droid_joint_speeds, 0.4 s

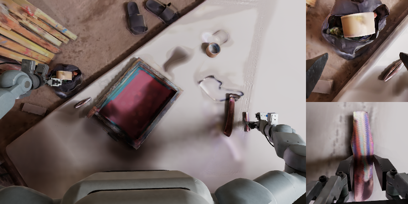R joints -33 29 -65 31 89 -5 -31, 312 -692 16, 32 1 -95, 1 -100 0, 29. L joints 4 -20 61 -83 -90 35 -7, 509 440 195, 38 -5 -93, -14 -99 0, 95. Camera 146 3 1181, 24 -8 -97, -1 -100 8

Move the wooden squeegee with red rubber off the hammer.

[-0.01, 0.00, 0.00, -0.01, 0.00, 0.00, 0.00, 0.53, 0.00, 0.00, 0.00, 0.00, 0.00, 0.00, 0.00, 0.05]
